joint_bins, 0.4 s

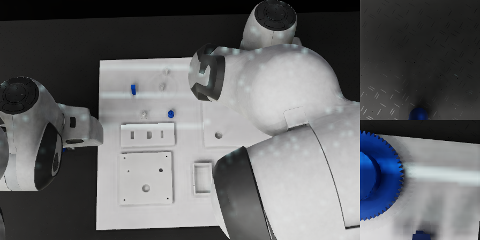R joints 26 35 -19 -122 25 153 28, 558 -204 32, -1 0 -100, 8 -100 0, 30. L joints -5 22 1 -147 0 168 40, 439 217 33, 0 1 -100, 0 -100 -1, 35. Camera 147 -23 1006, 32 -2 -95, -6 -100 0

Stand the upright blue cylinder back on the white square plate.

128 129 128 129 128 128 128 97 128 128 128 128 128 128 128 113
